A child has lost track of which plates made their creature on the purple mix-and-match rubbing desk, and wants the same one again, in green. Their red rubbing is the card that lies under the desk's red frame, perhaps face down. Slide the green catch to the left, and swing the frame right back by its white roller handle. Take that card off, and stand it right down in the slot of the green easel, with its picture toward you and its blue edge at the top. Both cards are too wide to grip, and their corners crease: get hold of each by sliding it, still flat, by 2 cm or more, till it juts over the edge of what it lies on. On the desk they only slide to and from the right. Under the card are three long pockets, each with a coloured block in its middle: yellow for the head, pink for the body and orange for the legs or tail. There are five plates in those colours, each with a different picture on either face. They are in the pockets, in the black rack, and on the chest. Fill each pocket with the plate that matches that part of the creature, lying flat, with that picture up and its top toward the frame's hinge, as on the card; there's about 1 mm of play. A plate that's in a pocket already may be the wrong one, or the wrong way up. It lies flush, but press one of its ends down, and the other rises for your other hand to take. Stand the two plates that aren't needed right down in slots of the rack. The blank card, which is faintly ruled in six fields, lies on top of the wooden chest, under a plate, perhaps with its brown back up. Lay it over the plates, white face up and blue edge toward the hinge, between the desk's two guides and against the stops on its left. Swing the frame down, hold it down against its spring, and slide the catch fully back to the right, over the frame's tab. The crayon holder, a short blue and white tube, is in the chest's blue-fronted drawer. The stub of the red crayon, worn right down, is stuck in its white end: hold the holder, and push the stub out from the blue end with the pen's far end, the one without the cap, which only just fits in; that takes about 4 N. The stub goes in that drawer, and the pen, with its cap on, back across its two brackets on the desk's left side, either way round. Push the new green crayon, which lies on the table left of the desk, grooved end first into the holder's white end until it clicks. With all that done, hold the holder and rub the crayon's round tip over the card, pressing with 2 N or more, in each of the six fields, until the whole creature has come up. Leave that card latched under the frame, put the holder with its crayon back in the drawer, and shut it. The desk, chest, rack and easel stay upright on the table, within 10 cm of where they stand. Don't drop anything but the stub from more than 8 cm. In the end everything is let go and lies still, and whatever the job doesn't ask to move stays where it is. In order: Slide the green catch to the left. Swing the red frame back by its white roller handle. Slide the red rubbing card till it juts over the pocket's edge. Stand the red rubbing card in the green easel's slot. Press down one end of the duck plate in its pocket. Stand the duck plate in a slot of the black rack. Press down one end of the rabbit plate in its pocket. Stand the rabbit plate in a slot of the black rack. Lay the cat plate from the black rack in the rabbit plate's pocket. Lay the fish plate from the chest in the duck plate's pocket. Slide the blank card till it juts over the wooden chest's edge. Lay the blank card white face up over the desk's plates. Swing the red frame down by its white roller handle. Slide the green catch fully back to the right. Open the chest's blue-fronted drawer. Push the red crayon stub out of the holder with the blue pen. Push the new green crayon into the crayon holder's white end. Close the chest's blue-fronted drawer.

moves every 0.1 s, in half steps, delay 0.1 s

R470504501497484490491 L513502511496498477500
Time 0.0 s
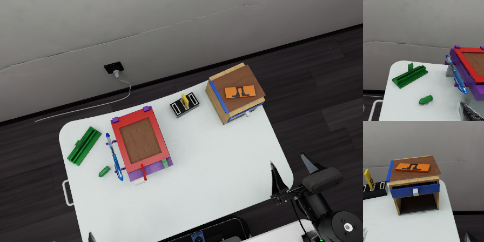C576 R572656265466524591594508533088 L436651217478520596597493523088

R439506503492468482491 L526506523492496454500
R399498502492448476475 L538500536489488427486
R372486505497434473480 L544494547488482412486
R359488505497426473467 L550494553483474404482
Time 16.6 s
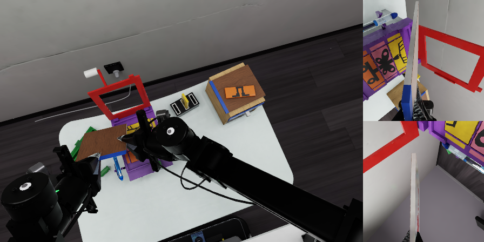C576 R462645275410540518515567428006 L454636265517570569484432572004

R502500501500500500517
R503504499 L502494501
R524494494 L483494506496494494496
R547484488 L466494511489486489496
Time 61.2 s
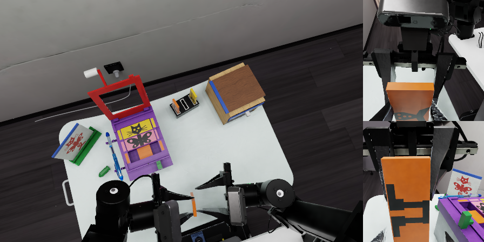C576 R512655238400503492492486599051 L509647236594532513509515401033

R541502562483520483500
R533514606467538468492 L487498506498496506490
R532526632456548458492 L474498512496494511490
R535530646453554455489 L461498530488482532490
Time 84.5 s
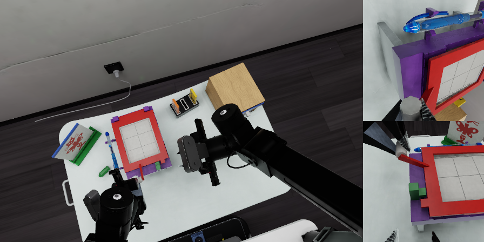C576 R500660263421558480475501597029 L471665250508583555472449581017

L499526485491500501490
L499520487494500500490
L499518487494500500490
L499516487493500502490
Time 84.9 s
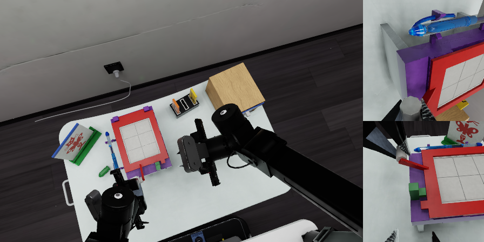C576 R500660263421558480475501597029 L471667250508583555472449582017

L499516487491502501490
L499518487491500501490
L499518485491500501490
L499516487493500502490
R475510493 L499516487493500502490
R451520484 L499516487493500502490
R431530480 L499516487493500502490
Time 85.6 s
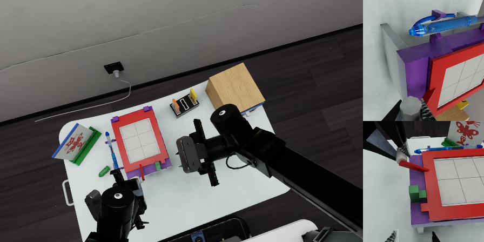C576 R497660262421557479474500597029 L471667250508583555472449582017

R429536484 L499516487493500502490
R443528492 L499516487493500502490
R456520496 L499516487493500502490
R476512502 L499516487493500502490
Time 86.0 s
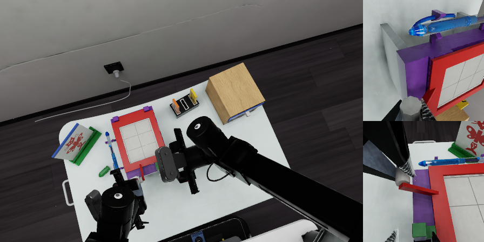C576 R486665257421557478473501596029 L471667250508583555472449582017

R489510507 L499516487493500502490
R497508507500504500478 L499516487493502502490
R497508507500504500478 L499516487493500502490
R498508506501502498488 L499516487493500502490
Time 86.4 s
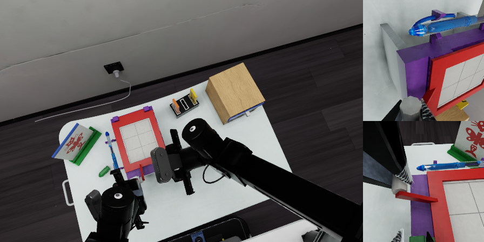C576 R484666258421557479474500597017 L471667250508583555472449582017

R500508500499500497495 L499516487493500502490
R509508504501502498495 L499516487493500502490
R517508506501502498495 L499516487493500502490
R524508509 L499516487493500502490
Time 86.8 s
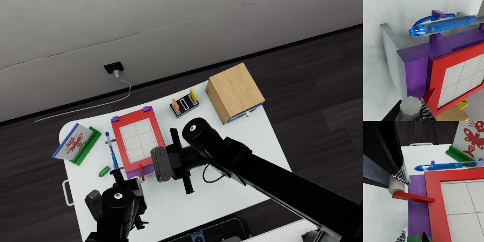C576 R484666258420556479475499597013 L471667250508583555472449582017

R529510509 L499516487493500502490
R529510509 L499516487493500502490
R529510509 L499516487493500502490
R521508506 L499516487493500502490
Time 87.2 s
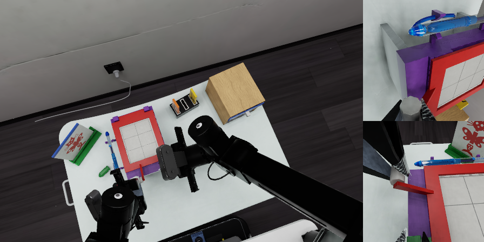C576 R487665259420556479474499597013 L471667250508583555472449581017

R516508504 L499516487493500502490
R512508502500502496518 L499516487493500502490
R512508502498502495518 L499516487493500502490
R537492510500504496513 L499516487491500501490
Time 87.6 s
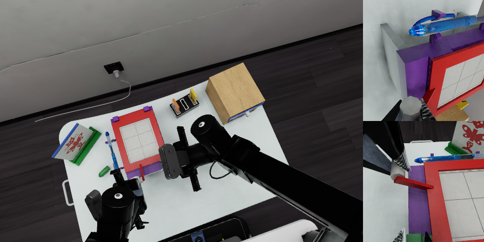C576 R488666259420556479475500597023 L471667250508583555472449581017

R556470517 L499516487493502502490
R584476538501526492500 L499516487493502502490
R598494546497544486500 L499516487493500502490
R614518560494566481500 L499516487493500502490
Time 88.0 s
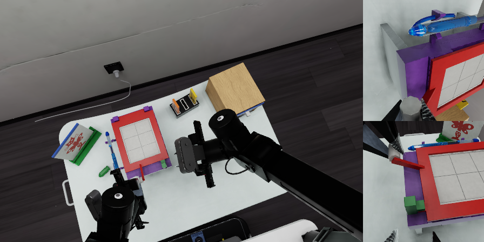C576 R500663264421559487485501599030 L471667250508583555472449581017

R621524571495578479500 L499516487494500500490
R622524580496584483500 L499516487494500500490
R622520580498586489500 L499516487491500501490
R625522581499588491500 L499516487491502501490
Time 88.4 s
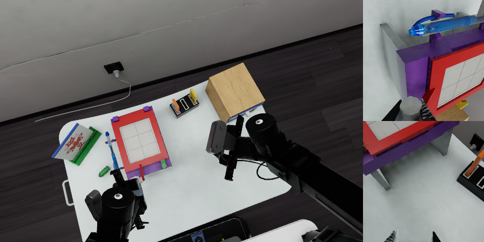C576 R524668276431569521532504595030 L471667250508583555472449581017

R626520580500590494500 L499516487491502501490
R619516577503586499500 L499516487491500501490
R613514570506582502500 L501516485491502501490
R584508555506562502500 L499516487493500502490
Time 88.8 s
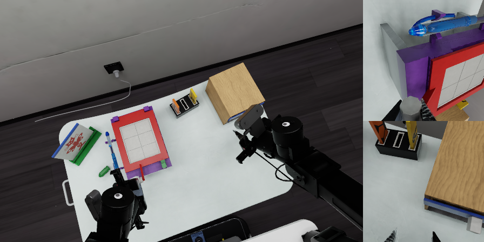C576 R547673289455573552577502564030 L471667250508583555472449582017

R559502542506544502500 L499516487493500502490
R528498523506522502500 L499516487493500502490
R512500509503510499500 L499516487493500502490
R504500506 L499516487493500502490
